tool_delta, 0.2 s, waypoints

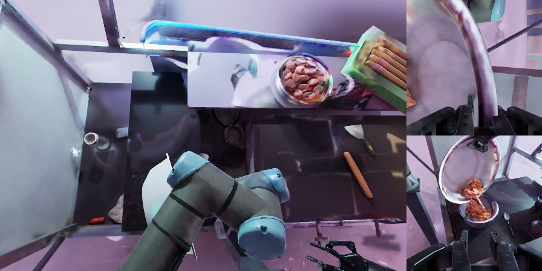R 372 580 -215, -73 64 25, 33 0 95, 34. L -59 562 -96, -83 49 -26, -45 -87 -20, 17. Camera 993, 8 97 22, 100 -8 0

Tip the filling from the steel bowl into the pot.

R500500500500500500499 L501498498500500500483
